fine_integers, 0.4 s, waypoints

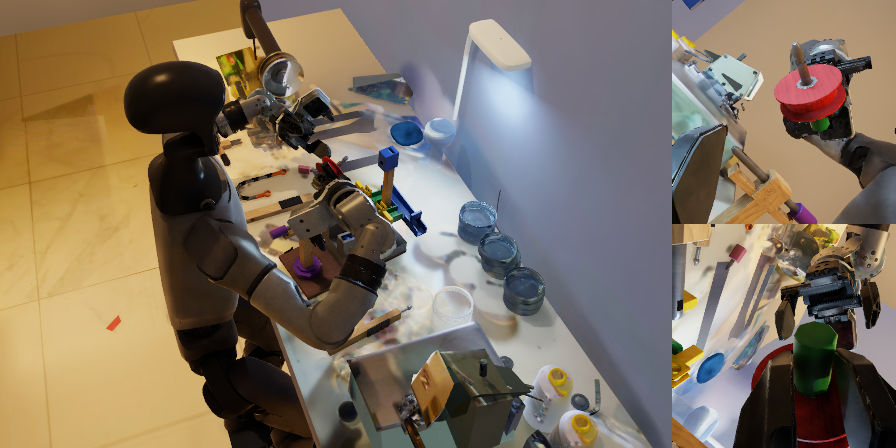R 203 -3 231, -2 89 -45, -40 41 82, 17. L 231 121 207, 15 -94 32, -62 16 77, 71. Camera -43 -771 1028, 22 63 -75, 94 -33 0
20302,-283,23053,-5277,24632,15196,1672,23091,12086,20731,12437,-2961,6825,7144

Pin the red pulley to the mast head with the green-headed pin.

22627,-317,22249,-2622,25864,15368,0,24032,15966,20229,13162,-1746,8595,7208
